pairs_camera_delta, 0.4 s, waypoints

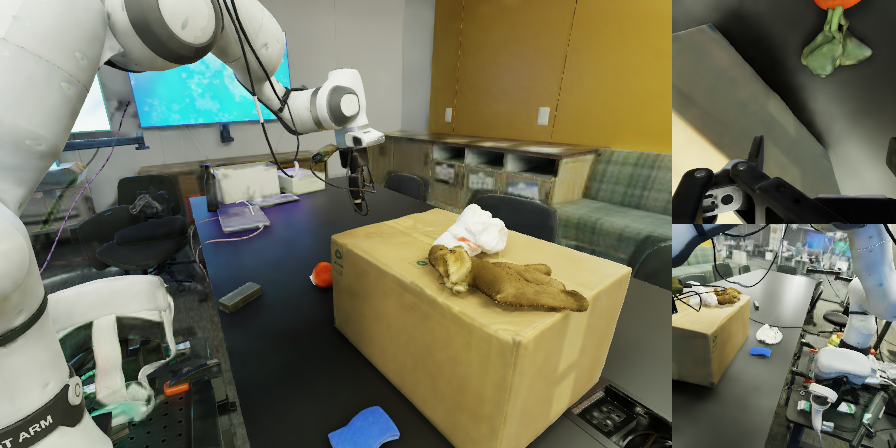R 68 -48 911, 15 93 34, 16 -36 92, 89. Camera 560, -4 -94 -35

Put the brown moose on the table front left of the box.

position x=+73 y=-1 z=-161 rotation rx=-0.1 ry=+4.4 rz=+5.9 grip=+1
